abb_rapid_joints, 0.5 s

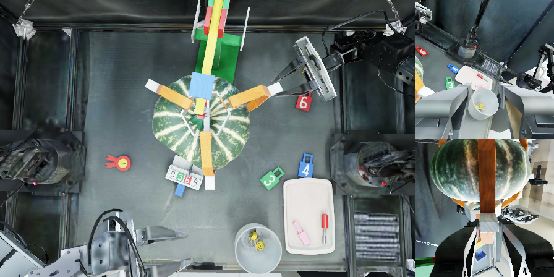R joints -67 -1 39 81 85 52, 172 -159 237, -42 89 -19, -90 -43 0, 22. L joints -37 -13 16 -116 -47 80, -149 37 364, 10 -93 -35, -87 -25 43, 34. Camera 0 -2 853, 9 0 -100, 1 -100 0
T_ROB_R: MoveAbsJ [-66.7,-1.2,38.9,80.6,85.0,51.6], vmax, fine, tool0;
T_ROB_R: g_MoveTo 21.6;
T_ROB_L: MoveAbsJ [-36.7,-13.0,15.6,-116.2,-46.9,80.3], vmax, fine, tool0;
T_ROB_L: g_MoveTo 33.9;

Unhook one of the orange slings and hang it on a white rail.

T_ROB_R: MoveAbsJ [-72.5,-1.2,38.4,77.7,88.8,51.4], vmax, fine, tool0;
T_ROB_R: g_MoveTo 10.4;
T_ROB_L: g_MoveTo 34.1;
